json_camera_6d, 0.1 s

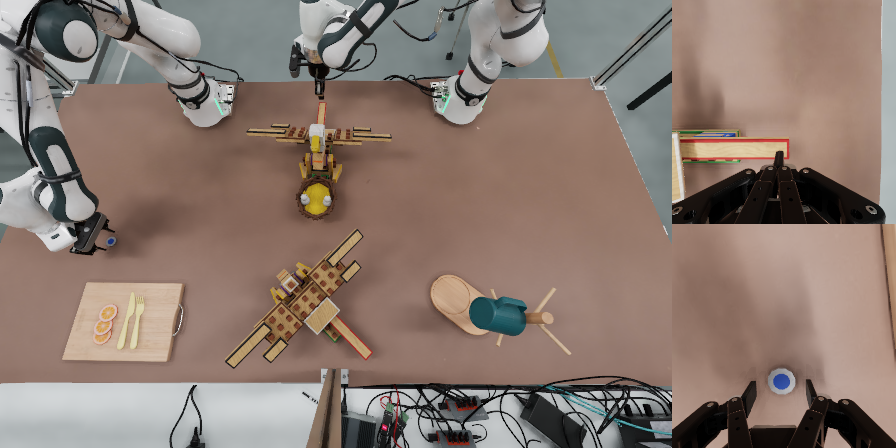R -816 57 971, -1 32 95, -19 93 -32, 64. L -57 -499 1069, 1 34 94, 6 -94 34, 0. Camera 939, -2 -34 -94
{"right": {"position": [-0.816, 0.057, 0.971], "rotation": [0.982, 0.182, -0.056, -0.191, 0.928, -0.319], "gripper": 0.064}, "left": {"position": [-0.057, -0.499, 1.069], "rotation": [-0.998, -0.054, 0.033, 0.062, -0.939, 0.340], "gripper": 0.000}}

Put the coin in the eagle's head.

{"right": {"position": [-0.812, 0.063, 0.978], "rotation": [0.978, 0.191, -0.083, -0.208, 0.921, -0.330], "gripper": 0.064}, "left": {"position": [-0.057, -0.499, 1.068], "rotation": [-0.998, -0.054, 0.034, 0.062, -0.938, 0.341], "gripper": 0.000}}
